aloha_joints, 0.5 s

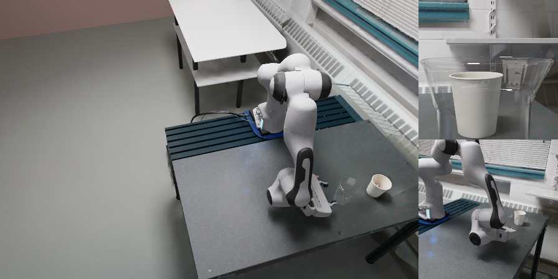R joints -21 47 3 -116 77 94 -118, 508 44 72, 14 98 -10, 99 -15 0, 78. Camera 973 -642 1151, -64 17 -75, 26 96 0
[-0.369, 0.816, 0.054, -2.030, 1.352, 1.649, -2.056, 1.00]

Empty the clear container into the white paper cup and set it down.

[-0.396, 0.734, 0.033, -2.070, 1.308, 1.610, -2.018, 1.00]
